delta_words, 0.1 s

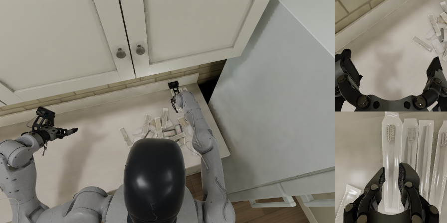R 85 1087 681, -17 83 54, 95 0 30, 24. L -478 811 354, 32 58 75, 92 -2 -39, 121. Camera 1120, 2 88 47, 100 -2 0

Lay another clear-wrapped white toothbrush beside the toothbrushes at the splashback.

R left 1 up 6 near 1 tipnear 1 open 14
